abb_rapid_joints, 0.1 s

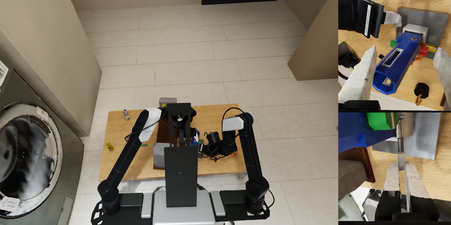R joints 32 114 -17 -59 1 42, 251 -131 344, 31 43 -85, -22 -84 -50, 7. L joints -53 130 -119 52 -1 142, 273 -65 457, -25 -35 -90, 12 91 -39, 70. Camera -189 39 1439, 56 1 -83, -3 -100 -3
T_ROB_R: MoveAbsJ [31.8,113.7,-17.4,-58.7,1.1,42.3], vmax, fine, tool0;
T_ROB_R: g_MoveTo 7.3;
T_ROB_L: MoveAbsJ [-53.3,129.6,-119.1,52.1,-0.9,142.1], vmax, fine, tool0;
T_ROB_L: g_MoveTo 69.8;

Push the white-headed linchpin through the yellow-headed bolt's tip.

T_ROB_R: MoveAbsJ [31.2,113.9,-18.0,-59.0,1.6,42.2], vmax, fine, tool0;
T_ROB_R: g_MoveTo 0.0;
T_ROB_L: g_MoveTo 70.4;
